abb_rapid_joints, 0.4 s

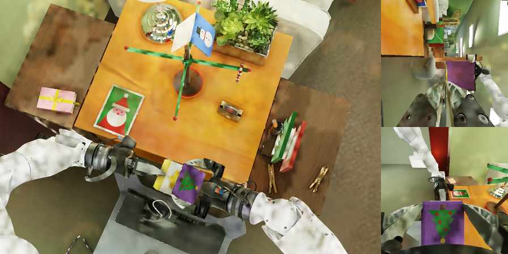R joints 4 -35 -51 -105 59 -24 25, 311 -3 218, -1 90 -44, 100 1 0, 95. L joints 60 -44 -2 -56 -104 28 -74, 310 72 140, 15 -99 0, 0 0 100, 2. Camera 224 -60 1336, 20 9 -98, 39 -92 0
T_ROB_R: MoveAbsJ [4.2,-35.2,-51.3,-104.7,59.1,-24.0,25.4], vmax, fine, tool0;
T_ROB_R: g_MoveTo 95.1;
T_ROB_L: MoveAbsJ [60.1,-44.3,-2.1,-56.0,-103.6,27.9,-74.2], vmax, fine, tool0;
T_ROB_L: g_MoveTo 1.5;

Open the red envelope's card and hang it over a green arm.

T_ROB_R: MoveAbsJ [-2.2,-34.6,-50.1,-97.8,61.7,-36.8,30.1], vmax, fine, tool0;
T_ROB_R: g_MoveTo 54.5;
T_ROB_L: MoveAbsJ [60.1,-44.4,-2.0,-56.0,-103.5,27.9,-74.1], vmax, fine, tool0;
T_ROB_L: g_MoveTo 0.0;
